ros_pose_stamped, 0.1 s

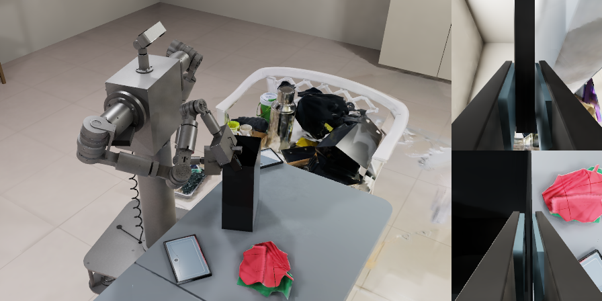R 409 -76 327, 49 5 -87, 17 -99 4, 4. L 244 362 22, 93 38 -1, -1 -1 -100, 11. Camera 878 -1468 1406, -29 77 -56, 94 35 0
right_pose: {position: {x: 0.4090, y: -0.0760, z: 0.3266}, orientation: {x: -0.964, y: -0.085, z: -0.253, w: 0.004}}
right_gripper: {position: 0.0036}
left_pose: {position: {x: 0.2440, y: 0.3619, z: 0.0217}, orientation: {x: -0.591, y: 0.396, z: -0.394, w: 0.582}}
left_gripper: {position: 0.0108}

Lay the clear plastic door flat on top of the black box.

right_pose: {position: {x: 0.4091, y: -0.0761, z: 0.3268}, orientation: {x: -0.964, y: -0.086, z: -0.253, w: 0.004}}
right_gripper: {position: 0.0000}
left_pose: {position: {x: 0.2580, y: 0.3643, z: 0.0652}, orientation: {x: -0.586, y: 0.401, z: -0.400, w: 0.579}}
left_gripper: {position: 0.0000}
